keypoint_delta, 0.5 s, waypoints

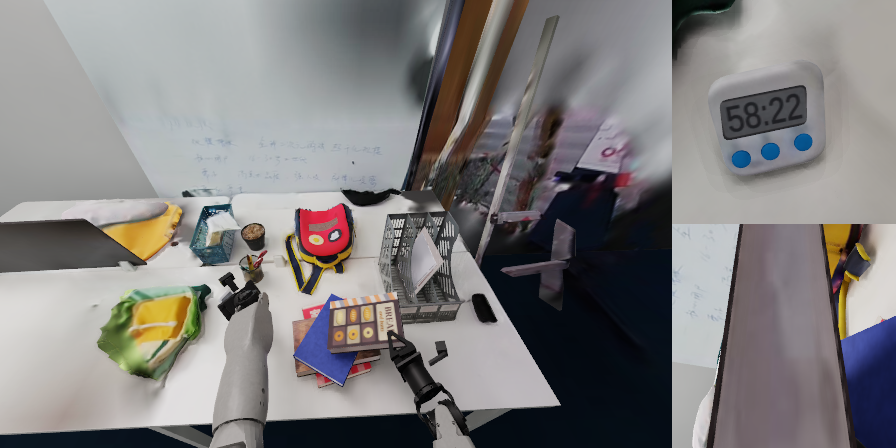R 155 708 306, -35 17 92, 32 95 -5, 35. L -367 821 498, -56 67 49, 65 -1 76, 88. Base. Camera 913, 0 67 74, 100 0 0

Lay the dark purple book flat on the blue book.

R468536492522521502492455505 L495511498500503501496500493 B500500500
